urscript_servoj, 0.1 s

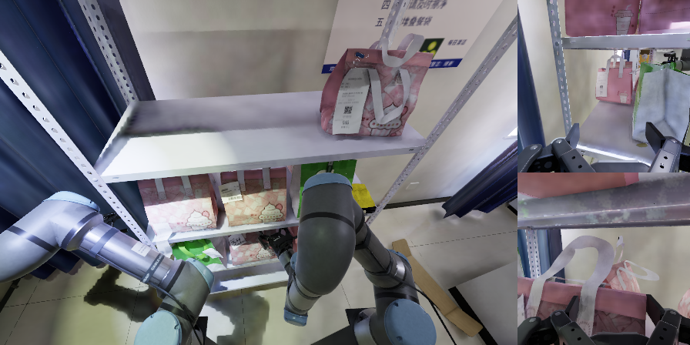R joints -16 -132 -138 -95 -41 183, 449 11 230, 91 42 -5, 42 -91 0, 88. L joints -22 -150 -68 -129 48 170, 478 687 249, 35 -92 -17, -93 -36 1, 88. Camera -69 79 1140, 69 -3 -72, -4 -100 1
servoj([-0.2859, -2.3006, -2.4047, -1.6604, -0.7188, 3.1983]) # right
rq_move(0) # right
servoj([-0.3830, -2.6135, -1.1838, -2.2482, 0.8367, 2.9718]) # left
rq_move(0) # left

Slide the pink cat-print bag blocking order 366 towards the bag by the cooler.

servoj([-0.3613, -2.3007, -2.4334, -1.6198, -0.8733, 3.1818]) # right
